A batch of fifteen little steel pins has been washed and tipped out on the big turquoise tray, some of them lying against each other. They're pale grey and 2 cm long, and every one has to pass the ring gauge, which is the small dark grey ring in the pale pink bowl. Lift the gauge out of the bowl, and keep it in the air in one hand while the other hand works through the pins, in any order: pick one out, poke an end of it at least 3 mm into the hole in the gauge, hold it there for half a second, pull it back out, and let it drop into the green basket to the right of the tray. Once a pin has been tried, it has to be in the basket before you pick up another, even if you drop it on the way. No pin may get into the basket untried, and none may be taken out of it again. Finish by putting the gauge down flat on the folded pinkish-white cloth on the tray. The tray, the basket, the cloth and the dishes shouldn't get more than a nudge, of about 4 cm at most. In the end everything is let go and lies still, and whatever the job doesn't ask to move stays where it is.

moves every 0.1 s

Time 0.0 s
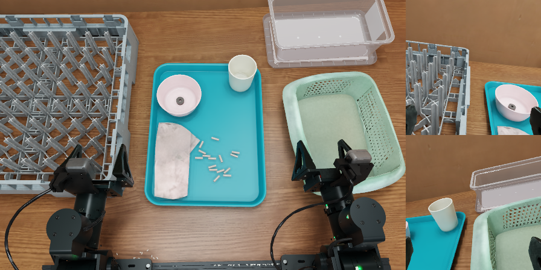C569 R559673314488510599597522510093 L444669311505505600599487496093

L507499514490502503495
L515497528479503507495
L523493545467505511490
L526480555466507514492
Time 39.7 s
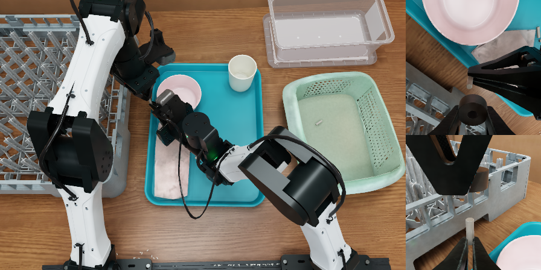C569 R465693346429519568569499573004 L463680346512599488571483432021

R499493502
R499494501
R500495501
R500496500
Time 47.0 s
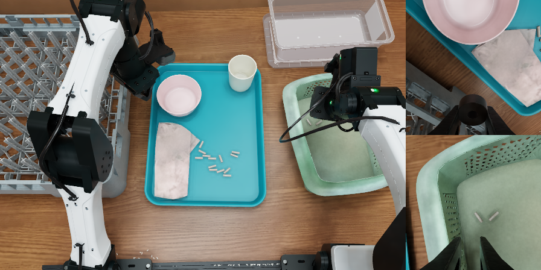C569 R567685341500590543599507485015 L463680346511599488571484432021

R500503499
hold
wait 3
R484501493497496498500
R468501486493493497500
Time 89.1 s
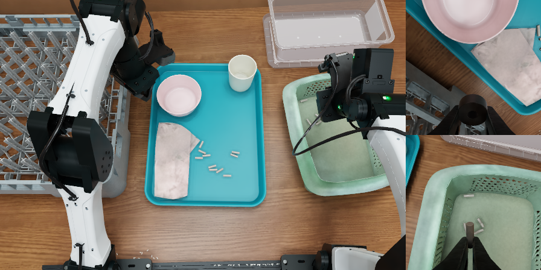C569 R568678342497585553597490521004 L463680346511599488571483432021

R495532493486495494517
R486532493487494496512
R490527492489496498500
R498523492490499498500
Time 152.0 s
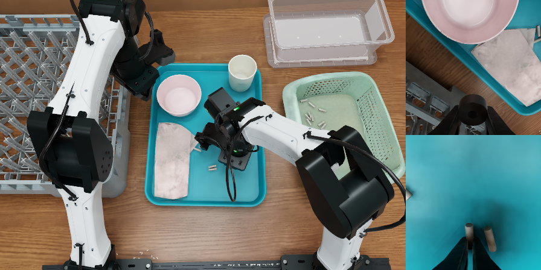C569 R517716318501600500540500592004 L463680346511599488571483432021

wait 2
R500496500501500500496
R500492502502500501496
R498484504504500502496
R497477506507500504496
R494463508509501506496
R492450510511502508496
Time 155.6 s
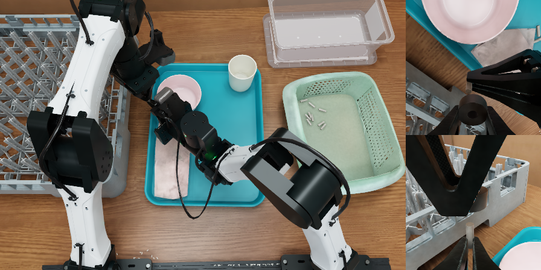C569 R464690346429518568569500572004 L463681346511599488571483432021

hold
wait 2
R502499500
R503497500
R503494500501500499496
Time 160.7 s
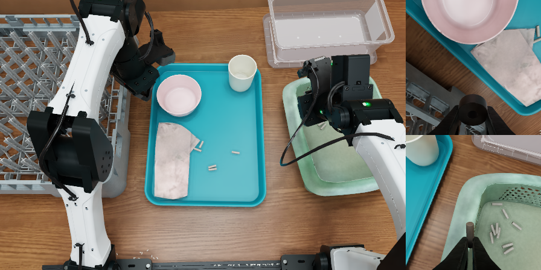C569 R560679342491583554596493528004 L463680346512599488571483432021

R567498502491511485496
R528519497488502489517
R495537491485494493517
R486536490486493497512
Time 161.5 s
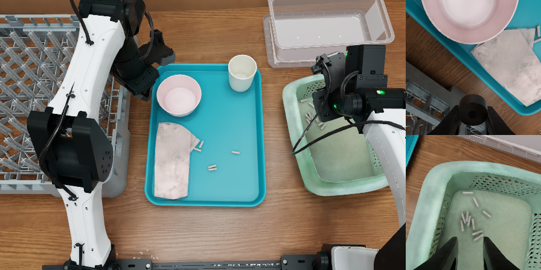C569 R567680343500587549595484528020 L463681346511599488571483432021

R499525491490499499500
R499520493492500499500
R500513494495500499500
R501506497
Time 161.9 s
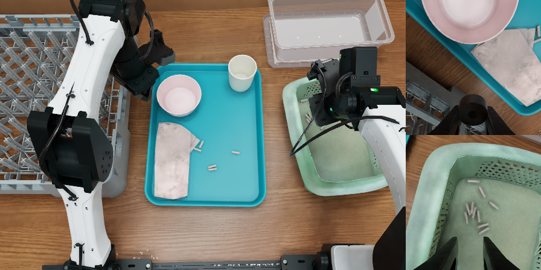C569 R567685341500590543595486530020 L463681346511599488571483432021

R501503498
hold
hold
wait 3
R484501494496491496500
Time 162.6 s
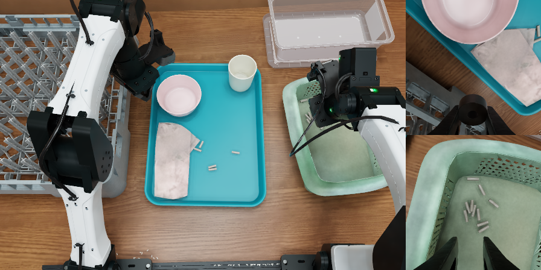C569 R566686340501591541594486530020 L463681346511599488571483432021

R468501487492482492500
R448500483488469489500
R440496485488461487500
R434500488489456489500
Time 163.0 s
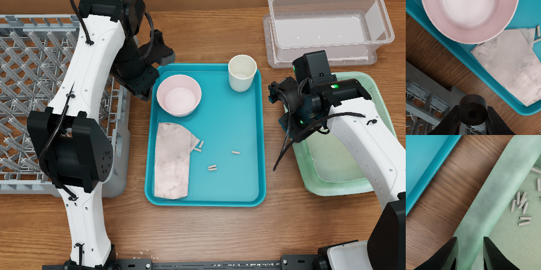C569 R548690330500598521576486564020 L463681346511599488571483432021

R433509487489454491500
R436526486488456494500
R438537486488458496500
R449542490490465499500
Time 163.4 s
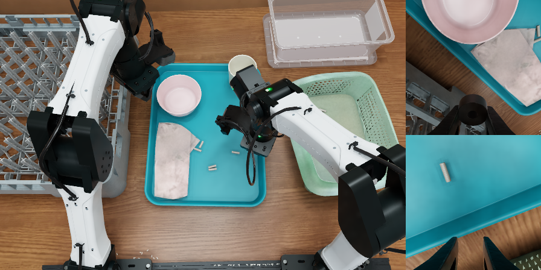C569 R528702322504600504536495593020 L463681346511599488571483432021

R457541494492471502500
R472528501497483505500
R483518503499491505500
R490510504500496505500
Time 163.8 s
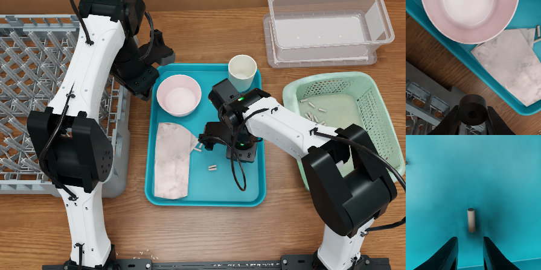C569 R521712321504600500519499598020 L463681346511599488571483432021

R494511500499498503500
R495511499498499503500
R495509499499499503500
R495505500499499503500
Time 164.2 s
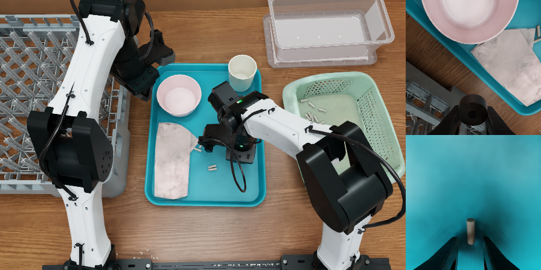C569 R521715321504600500517499598020 L463681346511599488571483432021

R495502500499500503500
R495501500499500503500
R495501500499500503500
R495501500499500503500
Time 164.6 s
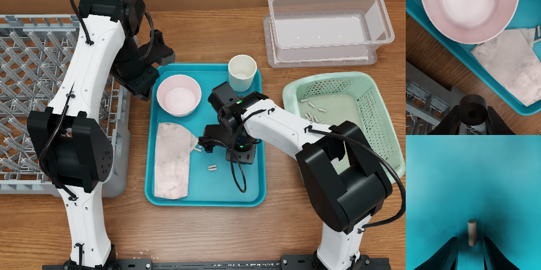C569 R520716321504600500517500598020 L463681346511599488571483432021

R495501500
R495501501
R496501501
R496501501
R496501501
R496501501
R496501500
R496501500
R497501500
R497501500
R497501500
R497501500
R497501500
R497501500
R497501500500500502479
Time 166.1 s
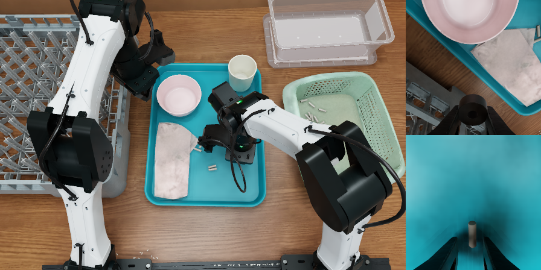C569 R520716321502600500517500599012 L463681346511599488571483432021

R497501500500500502479
R500501499499500500495
R502501498
R502501498
R502501499
R501496500501500500496
R500492501502500501496
R498484504504500503496
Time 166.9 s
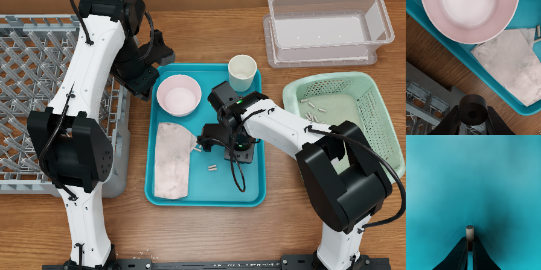C569 R519716321500600500517500599004 L463681346511599488571483432021

R497477506506500504496
R496465507508501505496
R495453508509502506496
R482451515517508515496
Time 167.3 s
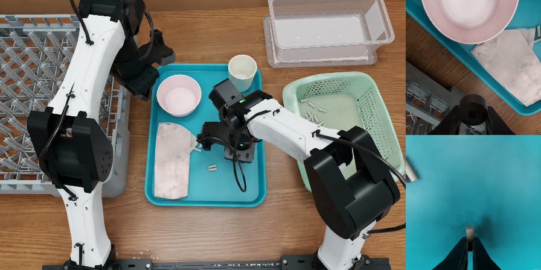C569 R517711322495600503517498598004 L463681346511599488571483432021

R468454523525514525496
R462461520526518532496
R465470510521520533496
R467476508517520535496
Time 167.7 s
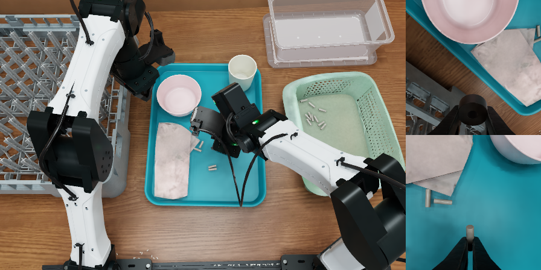C569 R503702330464586536535477591004 L463681346511599488571483432021

R467477508515520536496
R468476508512518538496
R468476508511517540496
R468479510509514541496
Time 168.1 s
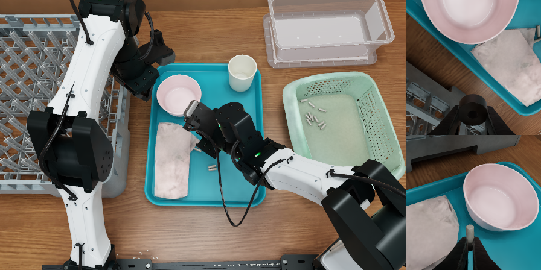C569 R491694335440556557555477580004 L463681346511599488571483432021

R468490511505512540496
R465504515500510532496
R459506520498508527496
R456499527498507518496
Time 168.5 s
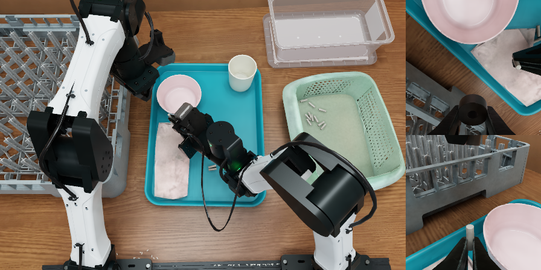C569 R475696339426524563564495577004 L463681346511599488571483432021

R457487533500508512496
R470476526501508508496
R482473518501508506496
R494478512501507505496
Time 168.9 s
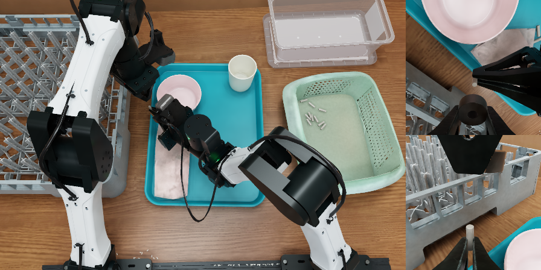C569 R464695343426521563565499576004 L463681346511599488571483432021

R498480511501507504496
R500481511502507504496
R500480511502507504496
R500480511502506505496
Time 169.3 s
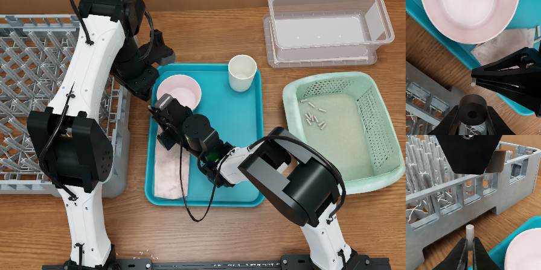C569 R464695344426521564566499575004 L463681346511599488571483432021

R499479511502506505496
R500482508502505504496
R501486505502503503496
R501489503
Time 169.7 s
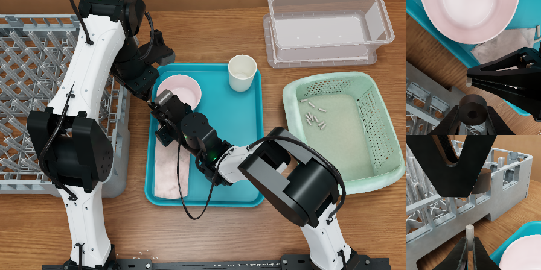C569 R464693345429519567569500573004 L463681346511599488571483432021

R500490502
R499490501
R500491501
R500492500
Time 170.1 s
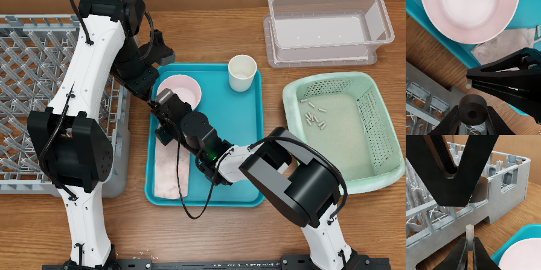C569 R464691346429518568569500572004 L463681346511599488571483432021

R500495500
R500498500
hold
hold
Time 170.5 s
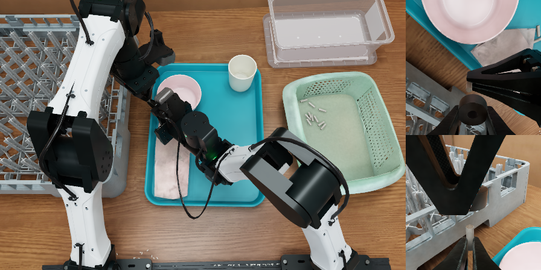C569 R464690346429517568569500572004 L463681346511599488571483432021

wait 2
R501499500
R503497501
R502493500501500500496
R502491500502500500496
R502493500
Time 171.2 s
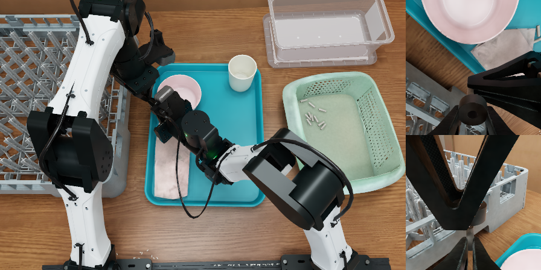C569 R464687346429515568569500572004 L463681346511599488571483432021

R502496500
R502496500501500499496
R502496500
R501497499501500499496
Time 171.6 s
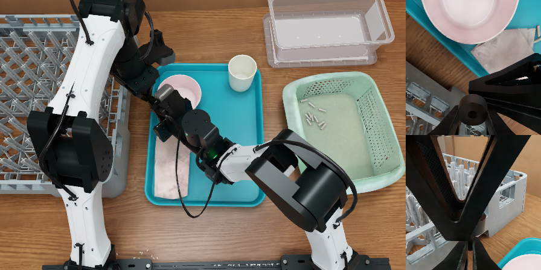C569 R464685346428514568569500572004 L463681346511599488571483432021

R499494499502500500496
R499495499
R500495500
R500495500
R500495500
R500495500
R500495500
R500497500
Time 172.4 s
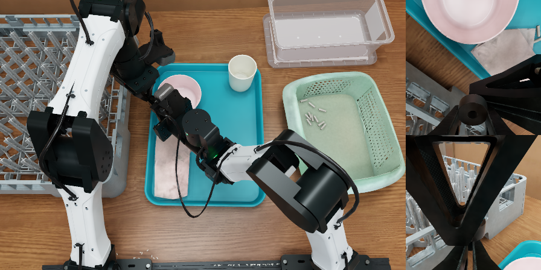C569 R464684346428513569569500572004 L463681346511599488571483432021

hold
hold
hold
hold
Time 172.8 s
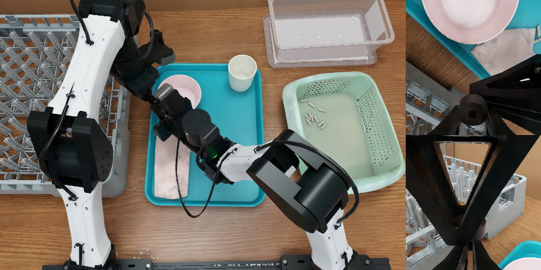C569 R464684346428513569569499572004 L463681346511599488571483432021

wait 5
R501503499498500499496
R501507499497500497496
R501512499496500496496
R502517498495500495496
R502521498494500494496
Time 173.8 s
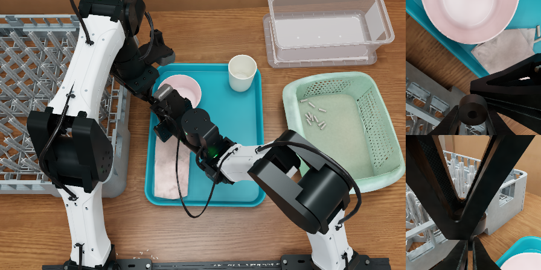C569 R464686346429517568569499572004 L463681346511599488571483432021

R503523497493500493496
R526517497487503494496
R548509498481507495496
R572500498475512498496
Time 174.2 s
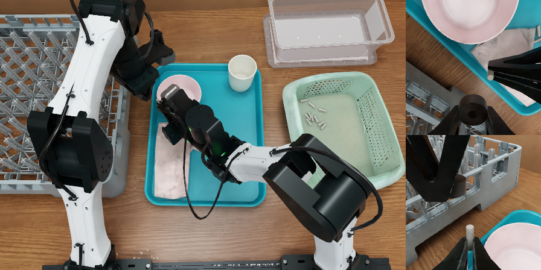C569 R473688345434532568572502569004 L463681346511599488571483432021

R583499499472515500496
R586504496470517500496
R584507493470518500496
R582507492471520501496
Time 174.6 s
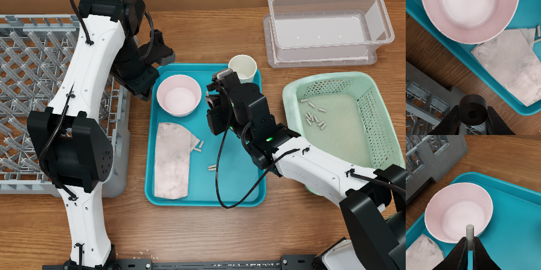C569 R503685346450555567585517549004 L463681346511599488571483432021

R582506492473521501496
R581504494475523500496
R579497497478524500496
R577491501483525499496
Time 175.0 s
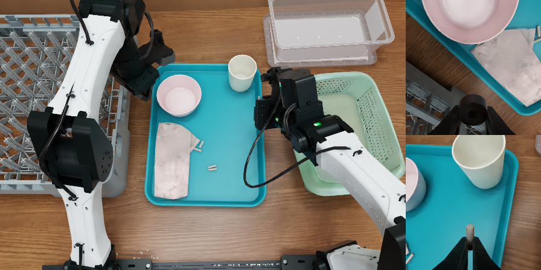C569 R533685343471575560596522518004 L463681346511599488571483432021

R578490502485526498496
R580492501486528497496
R583494501486529495496
R575496501489527494496
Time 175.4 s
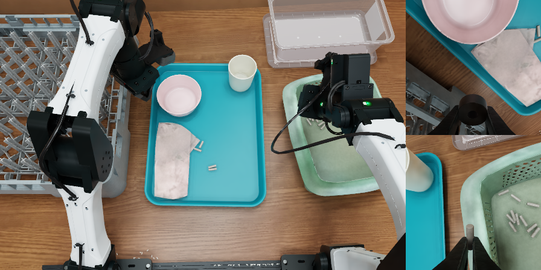C569 R560679343490583555597520487004 L463681346511599488571483432021

R567500501490525494496
R528522495487512496530
R495539490485501497530
R485538490486498499518
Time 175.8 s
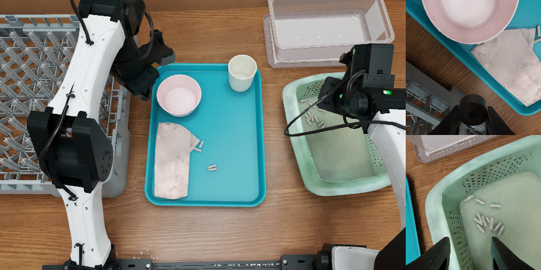C569 R569678343500586551596515474032 L463681346511599488571483432021

R490532489488499500500
R499528489489502500500
R501527489490502499500
R501527490490502499500
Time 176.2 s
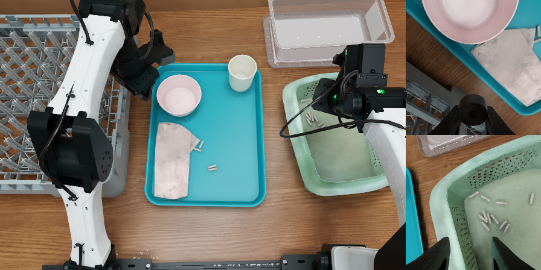C569 R567679343499587550596514476033 L463681346511599488571483432021

R501527490490502500500
R500523491491501500500
R500513494495501500500
R500505498
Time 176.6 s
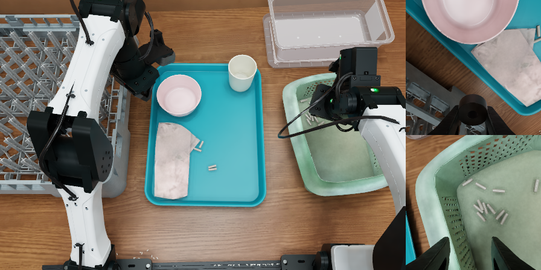C569 R567685341500590543596512474033 L463681346511599488571483432021

R500502499
hold
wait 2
R481501491496496499500
R463502483493493497500
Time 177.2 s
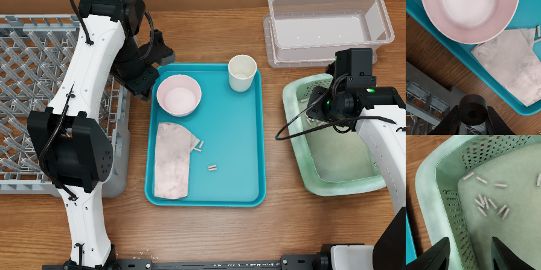C569 R563687338500592539597510476033 L463681346511599488571483432021

R442502474490490496500
R433500471489489495500
R429505472489490496500
R428508477491491497500
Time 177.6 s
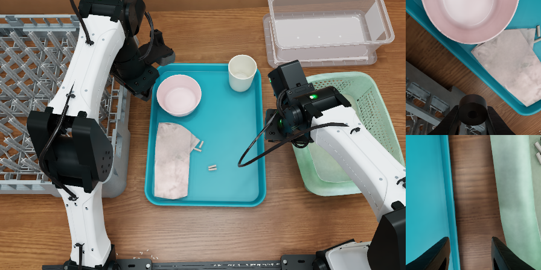C569 R539691324500598520600501494033 L463681346511599488571483432021

R429516477491492498500
R430523477490492499500
R430527477490492500500
R428530475489491502500
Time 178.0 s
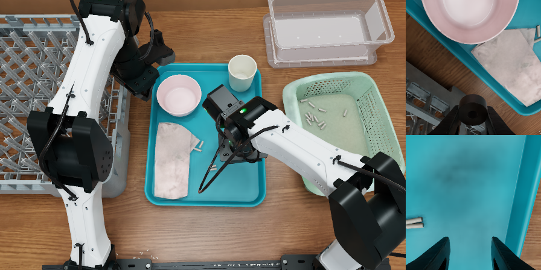C569 R516702314504600507599495510033 L463681346511599488571483432021

R441527481491494504500
R455524488493497505500
R472511498497500505500
R482500504500501505500
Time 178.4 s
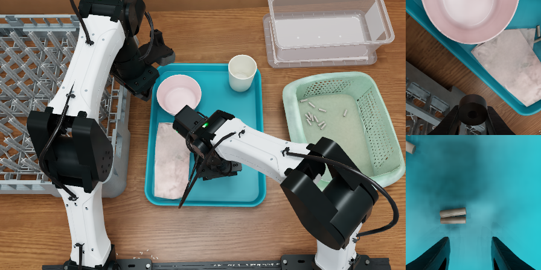C569 R506712308506600498599494515033 L463681346511599488571483432021

R485493506501501506500
R486492508501501506500
R487492508502500506500
R487493508502500505500
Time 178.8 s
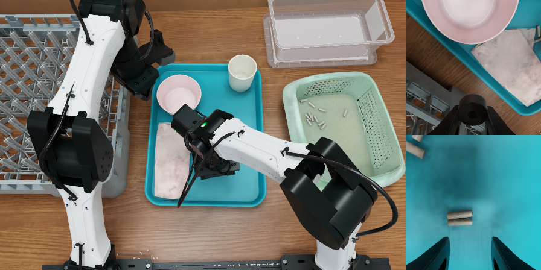C569 R504711309504600499599496515033 L463681346511599488571483432021

R491495505501500504500
R495496503
R498498501
hold
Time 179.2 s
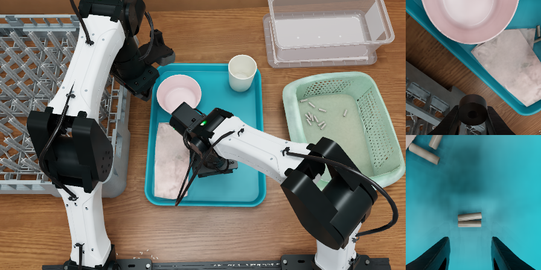C569 R503711309501600499599499515033 L463681346511599488571483432021

hold
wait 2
R500502501500501500500
R500505500
R500508499500502500500
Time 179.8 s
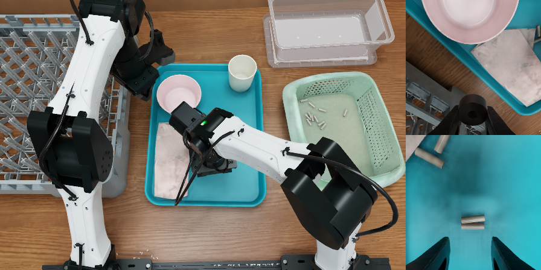C569 R502710310500600500599500515033 L463681346511599488571483432021

R501512498
R504515496498502498500
R507518494497502497500
R508518492497501496500
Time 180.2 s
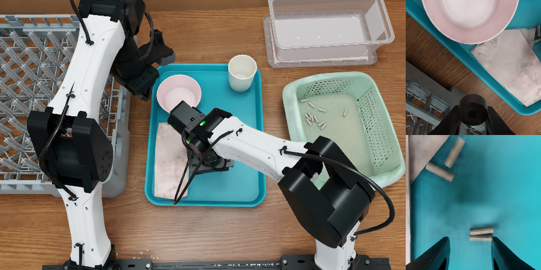C569 R500712312498600502599502514033 L463681346511599488571483432021

R510517491497501496500
R511516490496501496500
R511514490496501496500
R510512491496501496500
